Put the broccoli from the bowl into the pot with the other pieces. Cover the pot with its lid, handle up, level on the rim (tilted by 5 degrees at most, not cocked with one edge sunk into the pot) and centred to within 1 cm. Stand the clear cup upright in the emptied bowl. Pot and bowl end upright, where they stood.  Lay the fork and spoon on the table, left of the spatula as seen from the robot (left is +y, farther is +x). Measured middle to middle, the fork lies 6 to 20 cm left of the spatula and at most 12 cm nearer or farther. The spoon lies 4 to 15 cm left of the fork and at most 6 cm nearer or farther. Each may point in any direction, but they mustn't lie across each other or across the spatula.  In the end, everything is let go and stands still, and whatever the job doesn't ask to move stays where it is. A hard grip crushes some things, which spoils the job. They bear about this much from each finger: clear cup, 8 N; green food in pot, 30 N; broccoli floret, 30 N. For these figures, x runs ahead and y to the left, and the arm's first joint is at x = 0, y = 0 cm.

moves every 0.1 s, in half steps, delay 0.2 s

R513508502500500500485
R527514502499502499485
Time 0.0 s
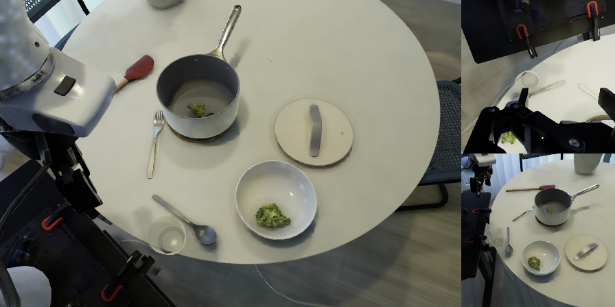C562 R447601290494599489449506586083e360509223

R554528504499504499487
R576540505497504497500
R581542501497506497500
R589546501496506498500
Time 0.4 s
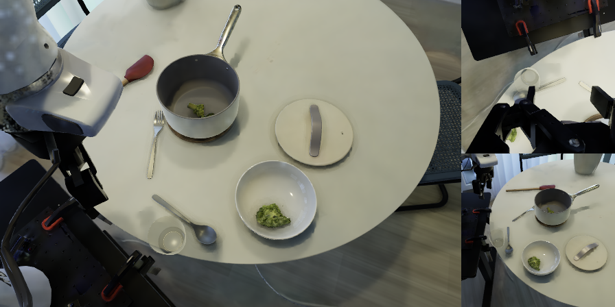C562 R449603291495599490449506586068e362507225

R596544502496506498500
R603544504494506497500
R585534502496506498500
R586536504496506498500
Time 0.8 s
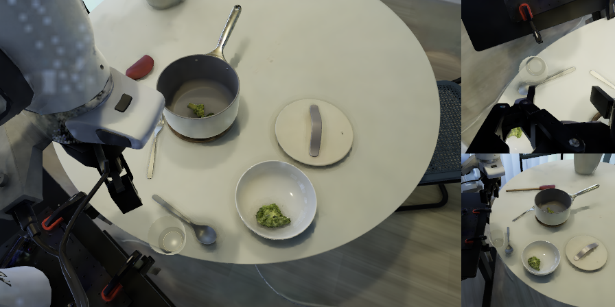C562 R460610292497599490452507587068e370501232

R592538504496508496500
R600542504494508494500
R585534502494508497500
R588538502494508497500
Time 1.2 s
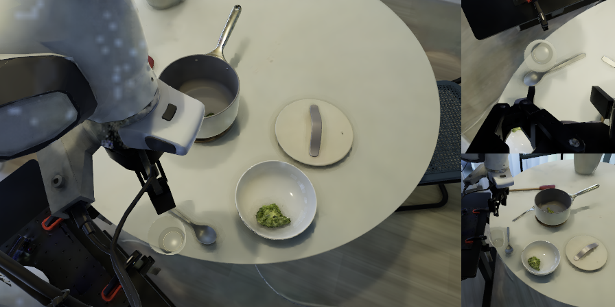C562 R470615293498599489454509589068e381497241

R592540504494510494500
R600544504495510491500
R585538502494510494500
R586540504494510494500
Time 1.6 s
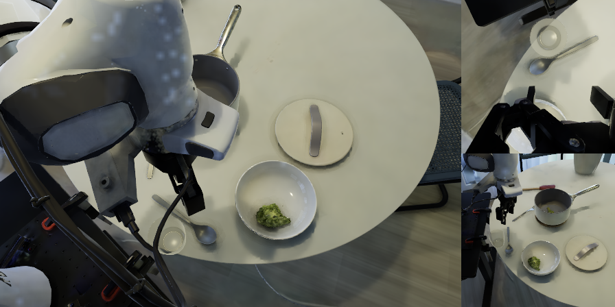C562 R481621294500599488457511590068e392496248

R592542504494510494500
R600544504496510493500
R586538501496508496500
R589542501496508496500
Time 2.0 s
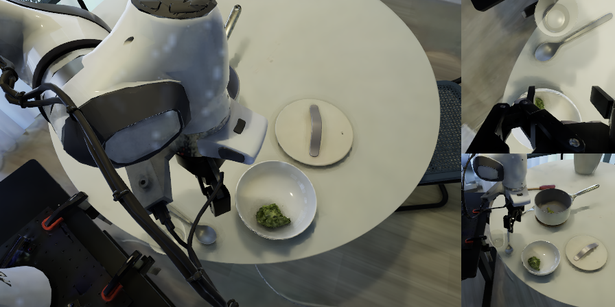C562 R491627295502599487461513591068e403496255

R593544502494508494500
R602546505496508493500
R583538503496506496500
R582540502496506496500
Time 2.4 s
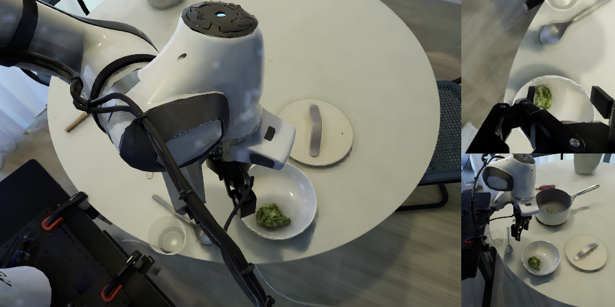C562 R502632295503599486464514592068e413499261

R578538501496506496500
R575536500497504494500
R565530499497504494500
R557528499
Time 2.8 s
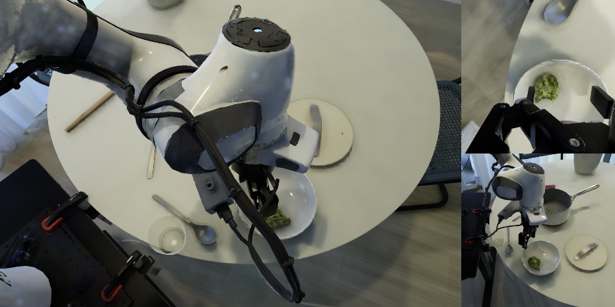C562 R511638296504599485466515593068e422502266

R550524497
R545520498
R541518497
R538514497
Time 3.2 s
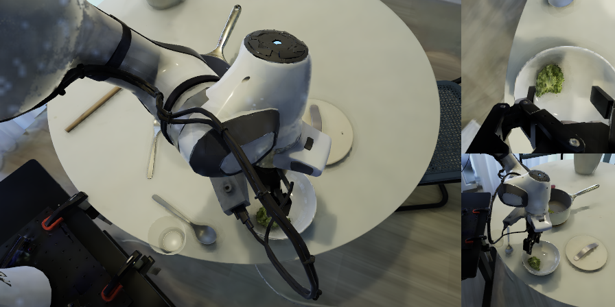C562 R517642297505599485467516593068e428505269

R533512497
R528512495
R526514495
R524514494
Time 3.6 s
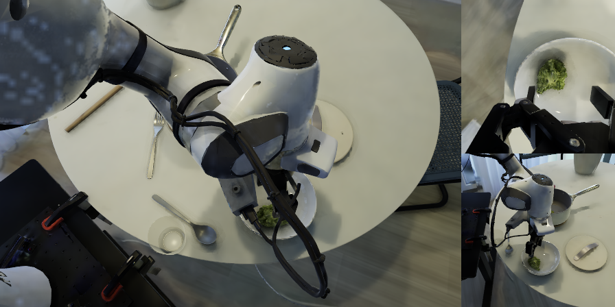C562 R519644297505599484467517593068e431507270

R523510495
R520506495
R520502495
R517500495
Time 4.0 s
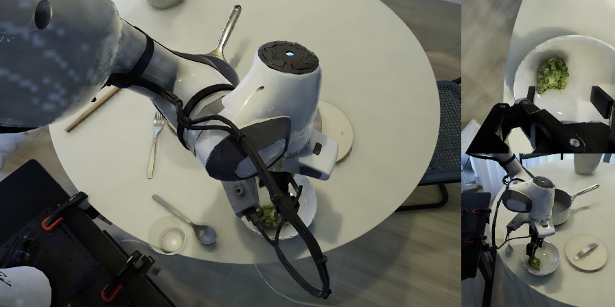C562 R520646297505599484468517593068e433508271

R517500495
R517500495
R514500495
R510500496
R506500497
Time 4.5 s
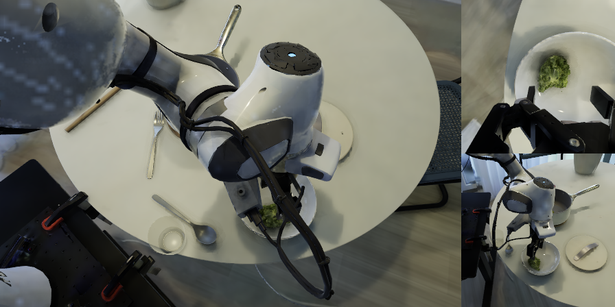C562 R522646296505599484468517593068e433508271

hold
hold
hold
hold
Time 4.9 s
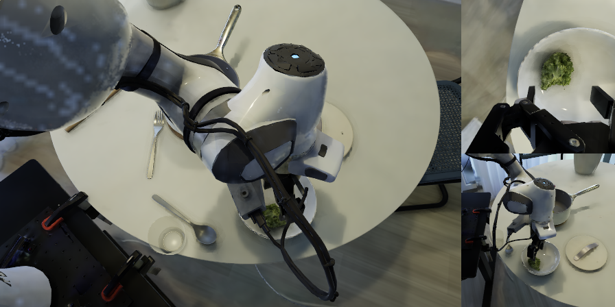C562 R523647296506599484468517593068e434509271

R499508499
R497518497
R499536493
R497548489
R497544489
R497542489
R497534491
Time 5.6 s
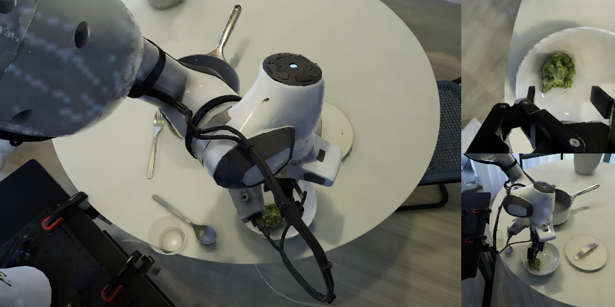C562 R523651295506598484468517593068e436510272

R499528493
R497520494
R497518494
R499516496
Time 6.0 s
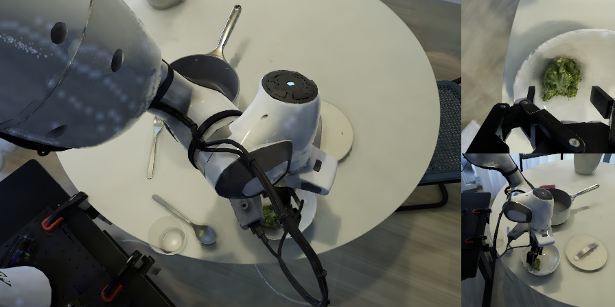C562 R523656294506599484468517593068e439513273

R499518496
R499516496
R500514494
R500514494
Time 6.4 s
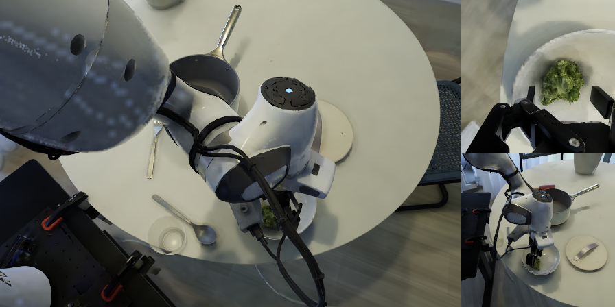C562 R523659294506599484468517593068e440514274

R502508496
R500506497
hold
hold
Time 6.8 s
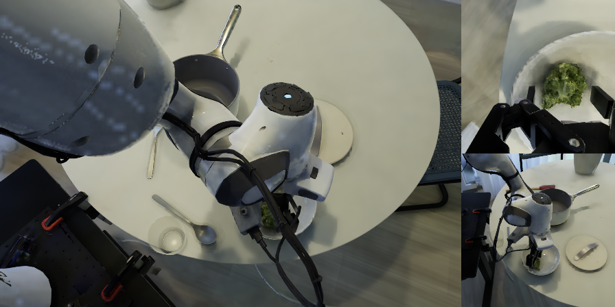C562 R523661293506599484468517593068e441515274

hold
hold
R501500499500502500476
R501500499500500500476
R501500499500500500479
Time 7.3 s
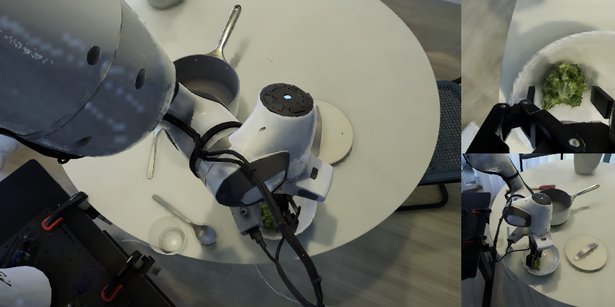C562 R523661293506599484468517593067e441515274

R500500500500500500488
hold
hold
hold
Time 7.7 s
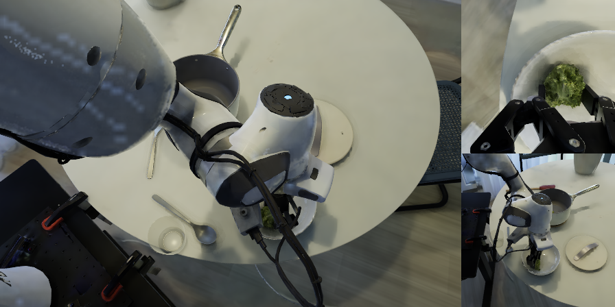C562 R523661293506599484468517593045e441515274

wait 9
R499486501
R499472501
R488444517
R478416532
R459400553500498503500
R445396569501496504500
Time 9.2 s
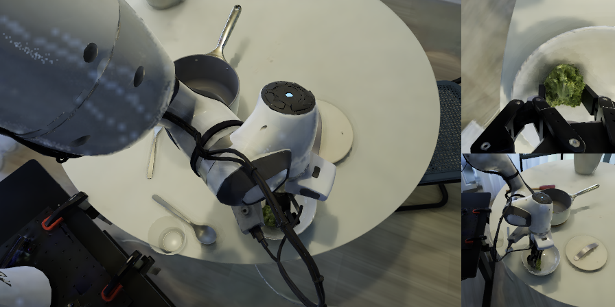C562 R524659294507599484468517593045e440514274

R442414564501496504500
R444436548500496506500
R454462521
R463480505
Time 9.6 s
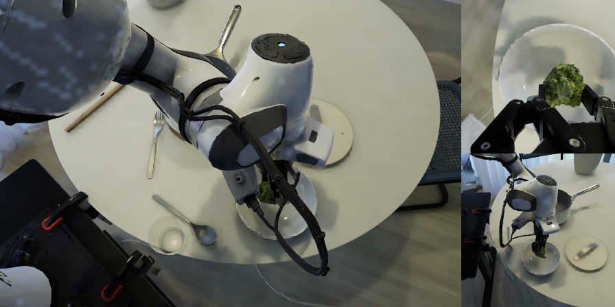C562 R521647304508599485466517592045e434509273

R470488495
R473490495
R475488497
R475488497
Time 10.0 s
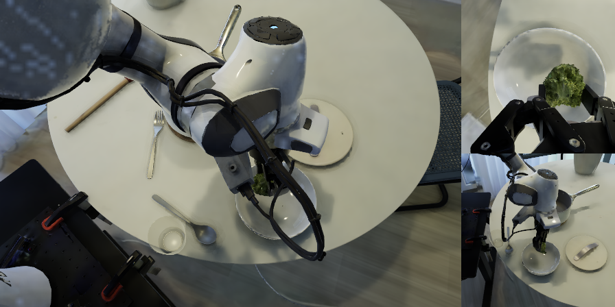C562 R519645306507599485465517592045e431508273

R479488498
R482490501
R489492503
R494496503
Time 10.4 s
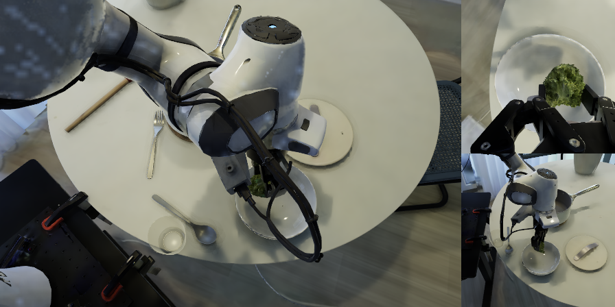C562 R517644305506599484465517592045e430507272

hold
hold
R503504500
R503504500
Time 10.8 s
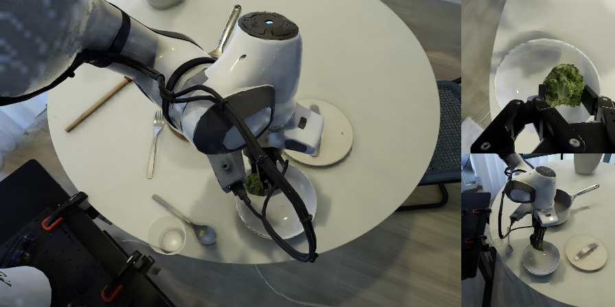C562 R515643305505599485465516592045e429506271

R503504500
R504504502
R504504502
R504504502
R504504502
R504504502
R504504502
R504502502
R504502502
R504500502
R504500502
R504500502
R504500502
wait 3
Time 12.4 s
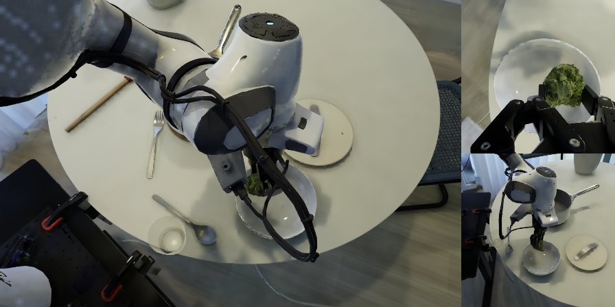C562 R516643305505599484465516592045e429506272

hold
R498486504
R496472507
R479454533503500500500
R462440556501498501500
R444438572503494503500
R436442578503494503500
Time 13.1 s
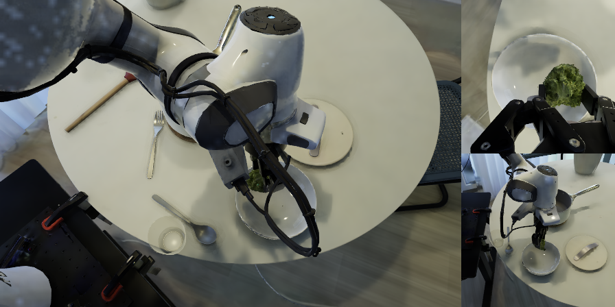C562 R516641308506599486465516592045e429506272

R434448576503494503500
R449462548
R452468545500498503500
R451472550500498503500
